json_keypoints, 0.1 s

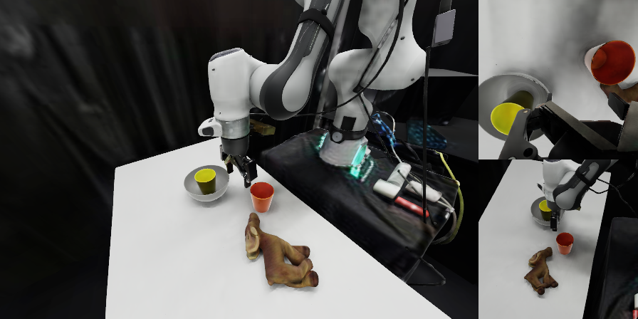R 475 -52 116, -1 2 -100, -12 99 2, 88. Camera 658 283 456, -41 -72 -57, -85 52 -5
{"arm": {"points": [476.2, -54.5, 236.4, 481.5, -105.6, 115.2, 468.7, 1.6, 117.5]}}

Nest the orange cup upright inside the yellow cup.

{"arm": {"points": [444.6, -27.0, 247.6, 448.3, -80.7, 127.4, 439.9, 27.8, 127.9]}}
